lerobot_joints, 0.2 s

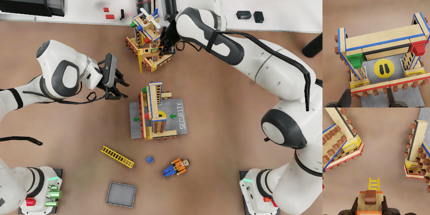R joints 42 27 -10 -81 30 118 99, 574 -32 319, -2 40 -91, -98 -20 -7, 32. L joints -42 -11 1 -137 -49 143 91, 373 121 300, 1 -61 -80, -100 7 -6, 52. Camera -12 -4 1117, 35 -4 -93, 0 -100 4
{"right_j1.pos": 41.9, "right_j2.pos": 27.4, "right_j3.pos": -9.6, "right_j4.pos": -80.5, "right_j5.pos": 29.7, "right_j6.pos": 118.1, "right_j7.pos": 98.9, "right_grip.pos": 36, "left_j1.pos": -41.7, "left_j2.pos": -11.1, "left_j3.pos": 0.9, "left_j4.pos": -137.3, "left_j5.pos": -49.0, "left_j6.pos": 142.9, "left_j7.pos": 91.1, "left_grip.pos": 58}

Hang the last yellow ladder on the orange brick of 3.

{"right_j1.pos": 41.9, "right_j2.pos": 27.4, "right_j3.pos": -9.6, "right_j4.pos": -80.5, "right_j5.pos": 29.7, "right_j6.pos": 118.1, "right_j7.pos": 98.9, "right_grip.pos": 0, "left_j1.pos": -44.2, "left_j2.pos": -15.3, "left_j3.pos": -1.1, "left_j4.pos": -145.5, "left_j5.pos": -49.8, "left_j6.pos": 145.6, "left_j7.pos": 93.1, "left_grip.pos": 58}
